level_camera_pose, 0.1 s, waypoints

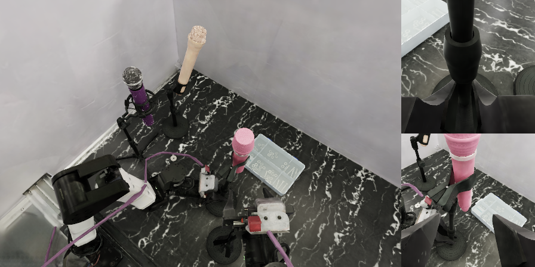R 105 516 140, -4 7 100, 100 -8 4, 69. L 79 782 208, 98 17 -7, -7 -2 -100, 14. Camera 853, 0 87 49, 100 0 0
R526629285496507600600492504069 L520695302598517493493498400014

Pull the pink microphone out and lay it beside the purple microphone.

R523625289496498600599490504070 L519696301599513491491499400000
